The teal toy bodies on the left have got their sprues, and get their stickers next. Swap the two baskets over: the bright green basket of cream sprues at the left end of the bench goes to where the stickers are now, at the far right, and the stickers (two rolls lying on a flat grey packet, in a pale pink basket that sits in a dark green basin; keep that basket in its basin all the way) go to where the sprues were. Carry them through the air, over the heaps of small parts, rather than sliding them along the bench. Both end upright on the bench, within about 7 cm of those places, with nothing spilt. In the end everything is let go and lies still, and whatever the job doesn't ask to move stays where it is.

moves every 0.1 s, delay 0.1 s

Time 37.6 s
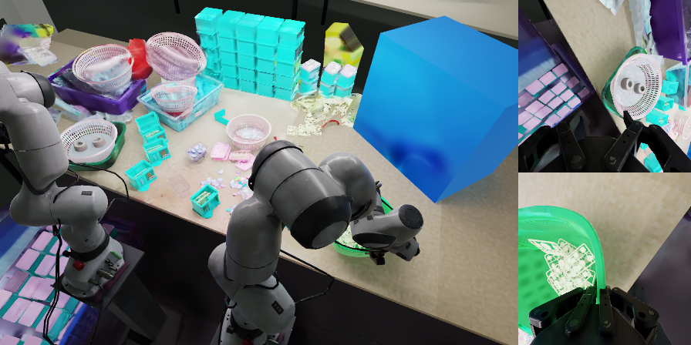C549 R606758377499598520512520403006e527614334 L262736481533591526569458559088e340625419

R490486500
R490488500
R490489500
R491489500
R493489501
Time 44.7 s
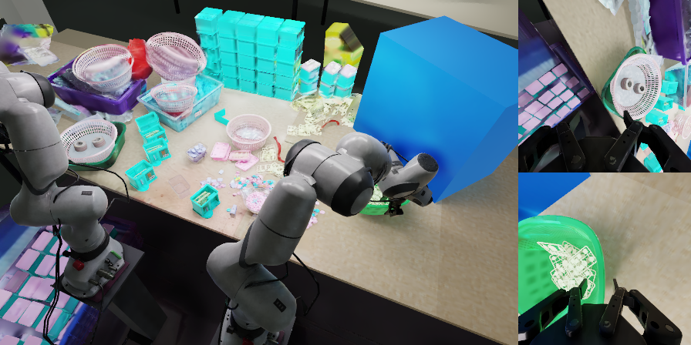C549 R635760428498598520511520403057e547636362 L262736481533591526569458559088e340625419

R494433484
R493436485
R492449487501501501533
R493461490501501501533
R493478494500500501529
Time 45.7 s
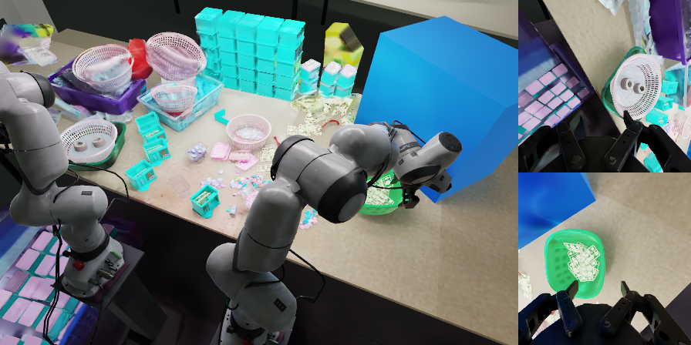C549 R634733422497598521511522403088e539624352 L262736481533591526569458559088e340625419

R498498501
R499498501
R499498501
R499498501
R499498501
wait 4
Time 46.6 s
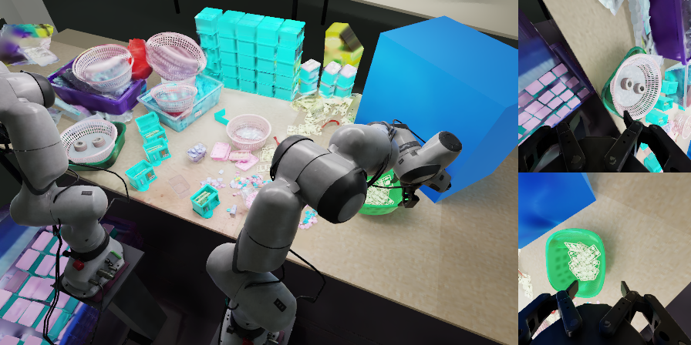C549 R634733422497598522511522403088e539624352 L262736481533591526569458559088e340625419

hold
hold
hold
hold
hold
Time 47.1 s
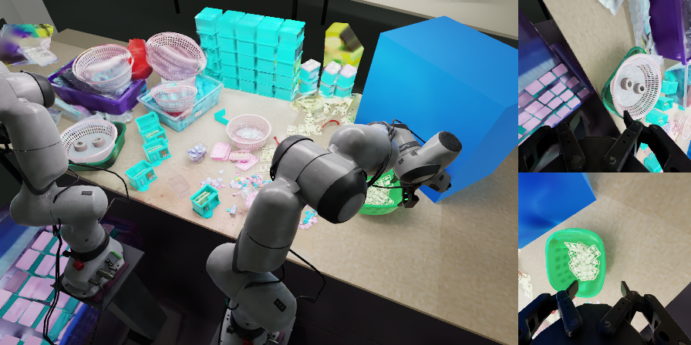C549 R634733422497598522511522403088e539624352 L262736481533591526569458559088e340625419

hold
hold
hold
hold
hold
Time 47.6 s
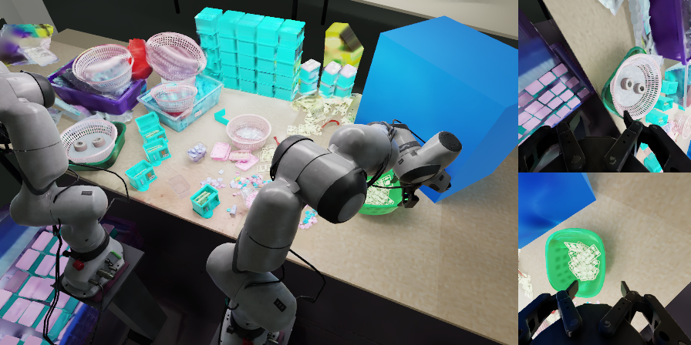C549 R634733422497598522511522403088e539624352 L262736481533591526569458559088e340625419

done
